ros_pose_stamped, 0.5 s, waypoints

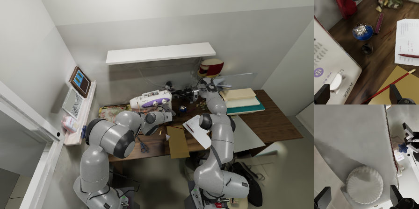R 726 -188 224, -13 99 -2, -90 -11 42, 88. L 544 -130 161, 50 -43 -75, -76 -63 -15, 88. Camera -127 -2 1159, 63 -3 -77, -8 -100 -3
right_pose: {position: {x: 0.7262, y: -0.1884, z: 0.2242}, orientation: {x: -0.422, y: 0.576, z: 0.614, w: 0.336}}
right_gripper: {position: 0.0884}
left_pose: {position: {x: 0.5441, y: -0.1305, z: 0.1610}, orientation: {x: 0.835, y: -0.423, z: 0.341, w: 0.085}}
left_gripper: {position: 0.0884}

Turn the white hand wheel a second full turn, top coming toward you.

right_pose: {position: {x: 0.7208, y: -0.1682, z: 0.2286}, orientation: {x: -0.293, y: 0.643, z: 0.685, w: 0.177}}
left_pose: {position: {x: 0.5441, y: -0.1306, z: 0.1610}, orientation: {x: 0.835, y: -0.422, z: 0.341, w: 0.084}}
left_gripper: {position: 0.0883}
